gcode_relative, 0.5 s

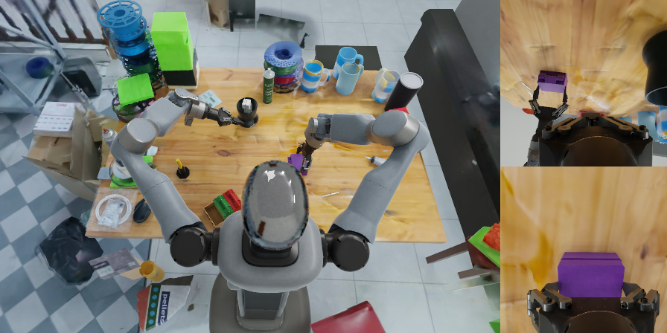R 485 -166 40, -1 21 -98, -100 -9 -1, 94. L 599 94 192, 4 -87 -49, 99 11 -12, 0. Camera -190 39 1229, 48 2 -88, 2 -100 -1

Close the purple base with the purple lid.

T1 G91 G1 X0.7 Y0.6 Z-3.8 A3.9 B0.3 C0.1 S52.8
